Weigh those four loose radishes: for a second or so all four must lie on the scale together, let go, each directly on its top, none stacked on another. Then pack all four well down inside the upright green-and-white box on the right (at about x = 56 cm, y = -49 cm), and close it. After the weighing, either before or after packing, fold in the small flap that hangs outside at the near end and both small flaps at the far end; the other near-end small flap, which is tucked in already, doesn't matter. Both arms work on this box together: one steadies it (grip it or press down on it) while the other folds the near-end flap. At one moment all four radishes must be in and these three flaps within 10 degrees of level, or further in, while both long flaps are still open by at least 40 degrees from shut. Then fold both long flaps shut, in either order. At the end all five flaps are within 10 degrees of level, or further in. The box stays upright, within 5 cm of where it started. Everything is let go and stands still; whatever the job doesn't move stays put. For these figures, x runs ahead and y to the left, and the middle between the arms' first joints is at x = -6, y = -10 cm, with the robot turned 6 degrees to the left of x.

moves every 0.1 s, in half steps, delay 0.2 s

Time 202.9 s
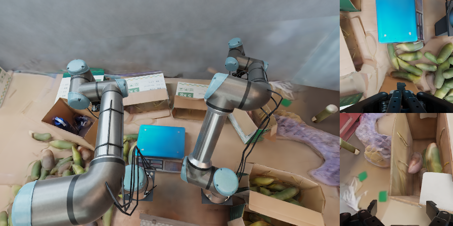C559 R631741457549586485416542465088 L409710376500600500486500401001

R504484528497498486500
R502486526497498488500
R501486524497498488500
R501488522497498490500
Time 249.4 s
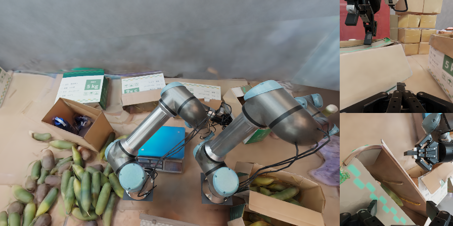C559 R639752398445579526428439534088 L610770381589531467466499406000

R500510502
R502510502498500494500
R502510502498500494500
R502510502498500494500
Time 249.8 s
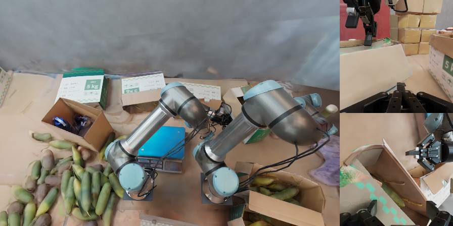C559 R639753398446580525427440534088 L610770381589531467466499406000

R502510502498500494500
R502510500498500494500
R502512500
R502510500
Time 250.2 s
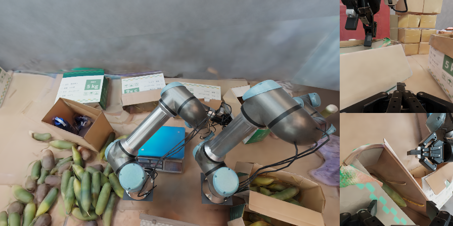C559 R639754398448582525426442535088 L610770381589531467466499406000

R502510500
R502508500
R502508500
R502508500
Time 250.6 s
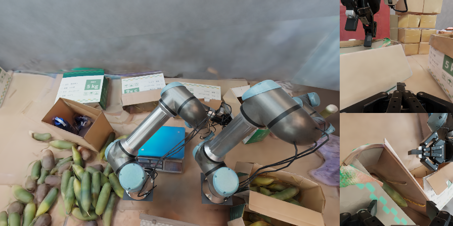C559 R639754398449582525425443535088 L610770381589531467466499406000

R502508500
R502508500
R502508500
R502506500 L504510502
R502506500 L508522504
R502506500 L512532505
R502506500 L516538505
R502504500 L516542505
R502504500 L518544507
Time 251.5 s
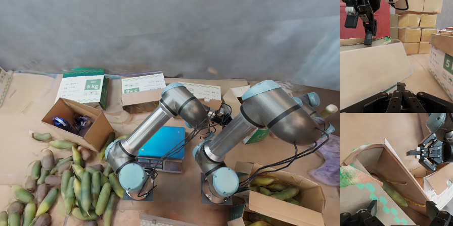C559 R639754398449583524425444535088 L611772381589531467466499406000

R502504500 L518544507
R502504500 L516540507
R502504500 L522532501
R502504500 L530526494
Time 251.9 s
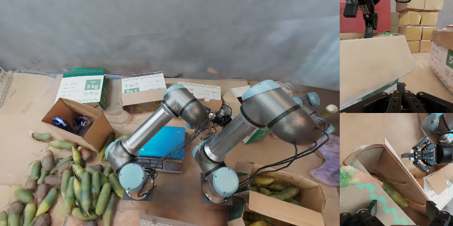C559 R639754398449583524425444535088 L613777382589531467466499406000

R502504500 L535520490
R502504500 L541518486
R502504500 L543516485
R502504500 L537514488
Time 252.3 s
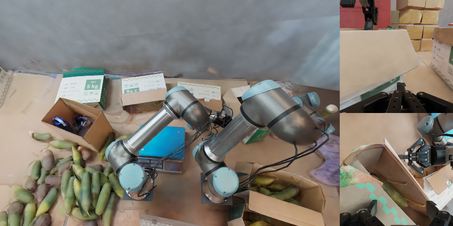C559 R639754398449583524425444535088 L616781381589531467466499406000

R502504500 L537508488
R502504500 L537504488
R502504500 L534492492
R502504500 L530484496
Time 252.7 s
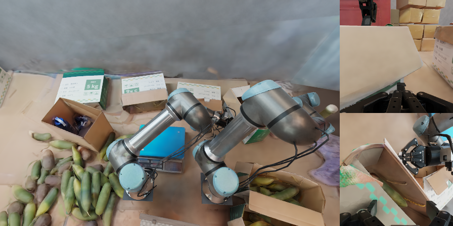C559 R639754398449583524425444535088 L621782380589531467466499406000

R502504500 L512476495
R502504500 L498468494
R502504500 L482464493
R502504500 L480470493
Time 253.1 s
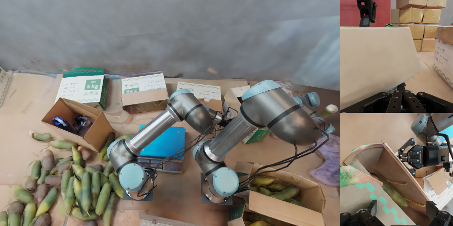C559 R639754398449583524425444535088 L624780379589531467466499406000

R502504500 L476468493
R502504500 L474462494
R502504500 L472458496
R502504500 L470456496
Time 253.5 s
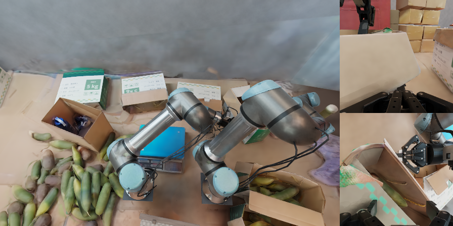C559 R640754398449583525425444535088 L621778378589531467466498406000

R500506500 L476462497
R508476502 L472448498
R514446503 L468432496
R538418504 L468418496
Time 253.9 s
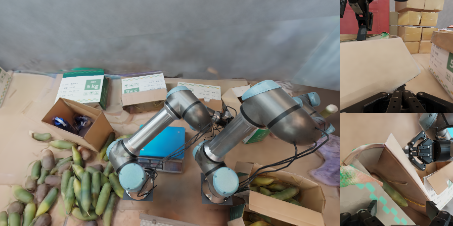C559 R640754398449583525425444535088 L617774377589531467466499406000

R560396506 L468408494
R584390503 L478402497
R598390500 L488398499
R590408497 L499416510502498502500
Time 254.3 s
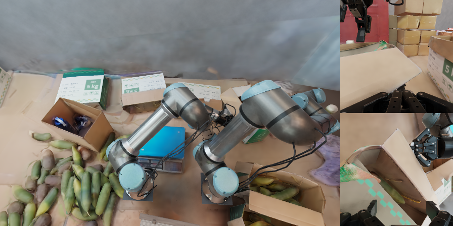C559 R644744398449582524425443535088 L614764376589531467466499406000

R576430495 L505434520502496504500
R562448496 L510452529504492508500
R552460497 L512462535505490510500
R546466497 L512468537505490510500
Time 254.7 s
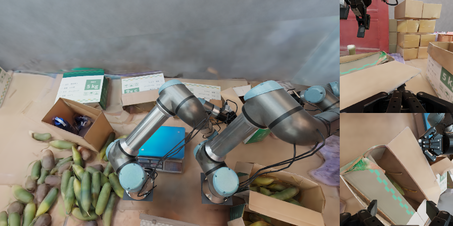C559 R654733398449583524425444535088 L614755377589532468467499406000

R544470497 L512472539505488510500
R534478498 L510478531502492508500
R524486499 L512474529503488510500
R516494499 L514470527503486512500
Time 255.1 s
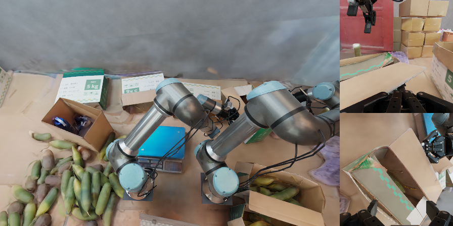C559 R659728398449583524425444535088 L615752382589536473471500404000

R510498499 L514466527505482514500
R508502500 L516462527505480516500
R506502500 L514464525505480516500
R504502500 L518466527503486516500
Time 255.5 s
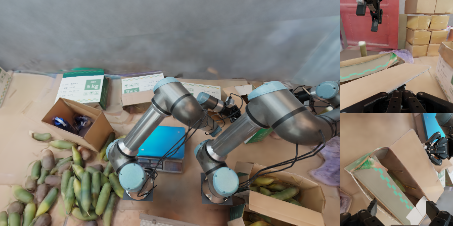C559 R661727398449583524425444535088 L617748385589541478476500403000

L522468529503490516500
L524472529503494516500
L528472530503498516500
L530472532503498516500
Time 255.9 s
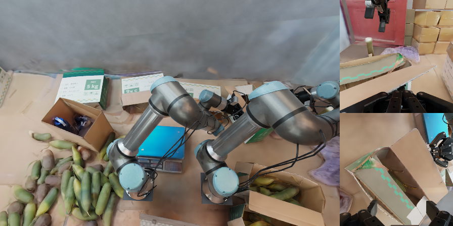C559 R661727398449583524425444535088 L619744388587547484482499402000

L524478525503500512500
L524482527503500512500
L526488529503500510500
L528490530503500512500
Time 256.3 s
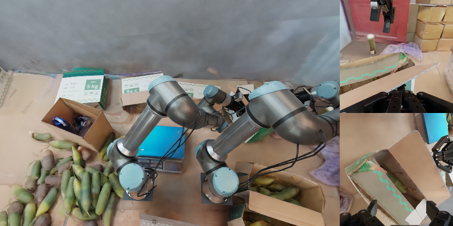C559 R661727398449583524425444535088 L622742391584552485482499402000

L530494534503500512500
L532494534503500514500
L532496534503500514500
L532504534503500514500
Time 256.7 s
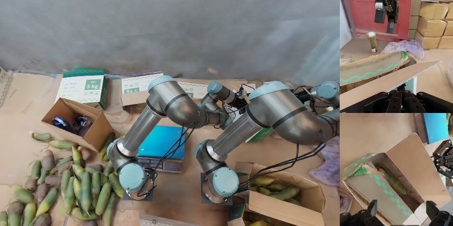C559 R661728398449583524425444535088 L626740395581556485482499402000

L532510534503500514500
L530514534503500514500
L530518534503500514500
L530518534503500514500
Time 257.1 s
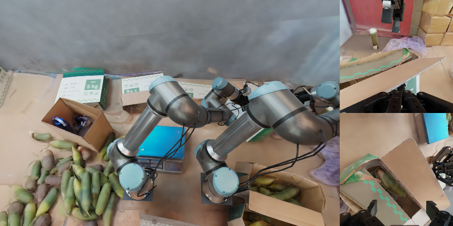C559 R661727398449583524425444535088 L630741399578561486482500402000

L530520534503500514500
L528524532503500516500
L526528531503500516500
L524532531503500516500
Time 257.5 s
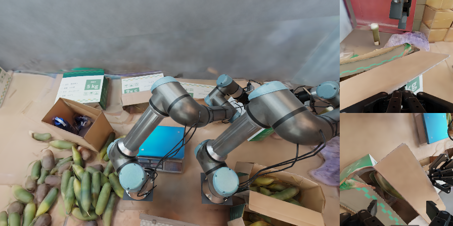C559 R661727398449583524425444535088 L633743403574566486482500402000

L522534529503500518500
L518532527503500516500
L517536521503500516500
L515538515503500514500
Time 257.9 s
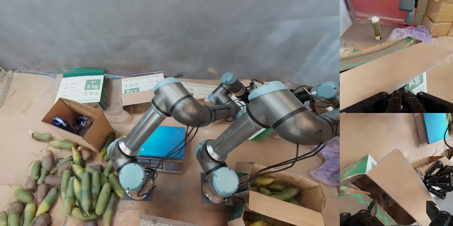C559 R661727398449583524425444535088 L636747407569571487482499402000

L515542511503500514500
L512538507503500512500
L508538504503500510500
L506538502502500506500
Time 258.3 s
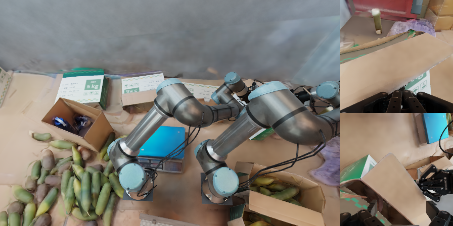C559 R661727398449583524425444535088 L638751409565575488482499402000

L504528500
L502520500
L502512500
L502506500
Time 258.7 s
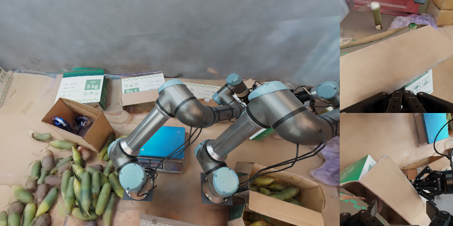C559 R661727398449583524425444535088 L638756409563577489482500402000

R512480499 L492466496
R526458500 L482428493
R538440500 L457398487500500500540
R546428497 L435378480500500500540
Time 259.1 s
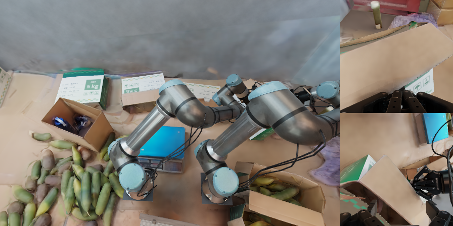C559 R662726398449583524425444535088 L638755409563577489482500402000

R550422497 L412374473500500500540
R552418497 L396374468500500500540
R540438498 L416404475500500500540
R528458496 L439434482500500500540
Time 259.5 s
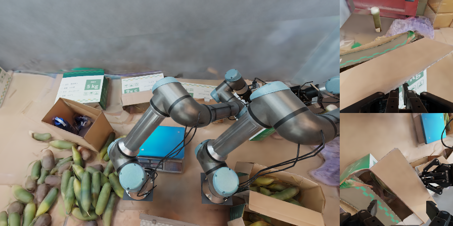C559 R667717398449583524425444535088 L630741406563577489482500402026

R516478497 L463462490498498500540
R508490498 L482478495498500500540
R504498498 L490486499498500500540
L494490498500500500530
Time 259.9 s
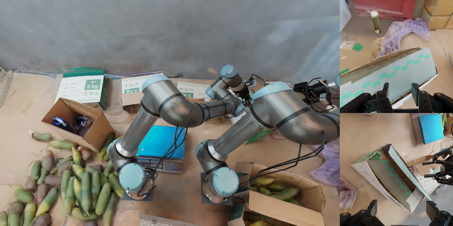C559 R671711398449583524425444535088 L624734404563577489482500402058

R500506500 L496494500500500500514
R498506500 L498496500500500500507
R498506500 L500500500500500500505
R498504500
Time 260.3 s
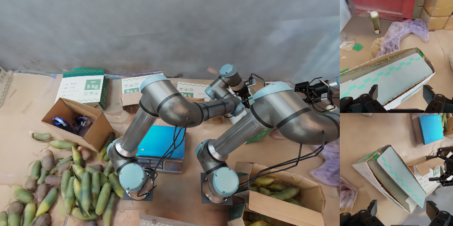C559 R671711398449583524425444535088 L623733404563577488482500402087

R498504500
hold
hold
hold
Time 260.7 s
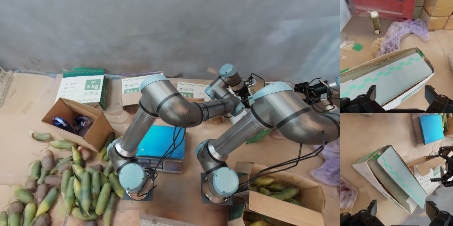C559 R671712398449583524425444535088 L623733404563577488482500402088

hold
hold
hold
hold
hold
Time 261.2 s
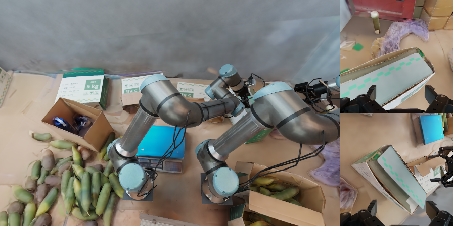C559 R671712398449583524425444535088 L623733404563577488482500402088

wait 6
L500500502500500500460
L502500502500500500460
L504502504500500500460
L504502504
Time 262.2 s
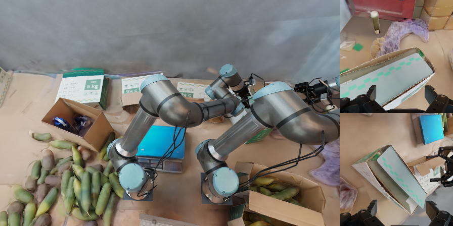C559 R671712398449583524425444535088 L623733404563577488482500402088

L506506504500500500460
L506506504500500500460
L506506504500500500460
L506506504500500500460
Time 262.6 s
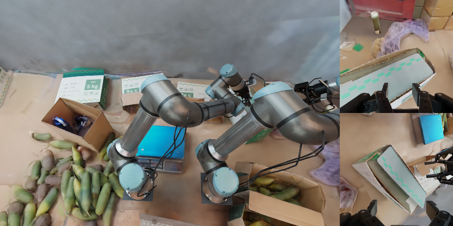C559 R671712398449583524425444535088 L623733404563577488482500402048

L506506504500500500460
L506506504500500500470
L506506504500500500486
L506506504500500500493
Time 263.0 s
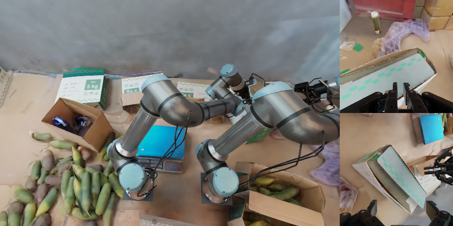C559 R671712398449583524425444535088 L624733405563577489482500402008

L506504504500500500495
L506504504
L508504504
L508506504
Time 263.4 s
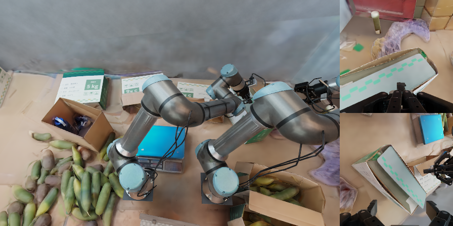C559 R671712398449583524425444535088 L625734405563577489482500402001

L508506502
L506506502
L506506502
L506506504
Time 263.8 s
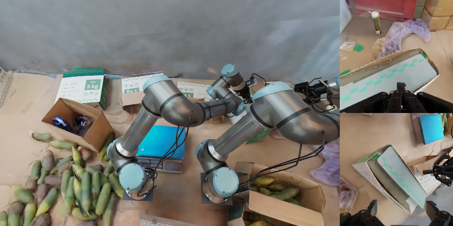C559 R671712398449583524425444535088 L626734406563577489482500402001

L506506504
L506506504
L506506504
L506504504
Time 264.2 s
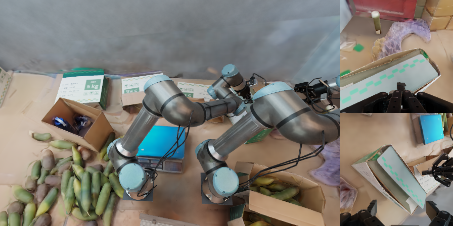C559 R671712398449583524425444535088 L627735406563577489482500402001

L506504502
L506504502
L506504502
L504504502
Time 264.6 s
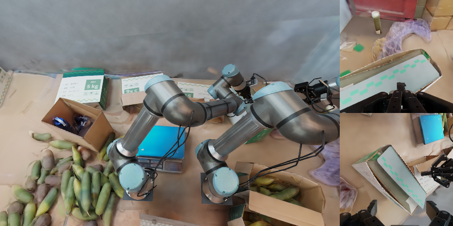C559 R671712398449583524425444535088 L627735406563577489482500402001

L504504502
L504504504
L506504504
L506504504
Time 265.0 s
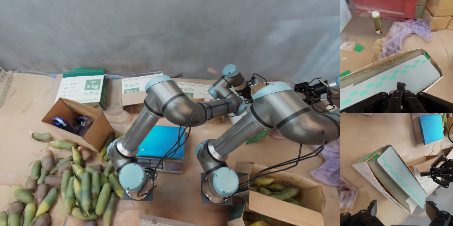C559 R671712398449583524425444535088 L628736407563577489482500402001

L506504504
L506506504
L506506502
L506506502
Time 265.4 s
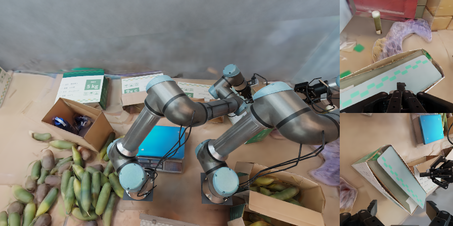C559 R671712398449583524425444535088 L629736407563577489482500402001

L506504502
L506504504
L504504504
L504504504
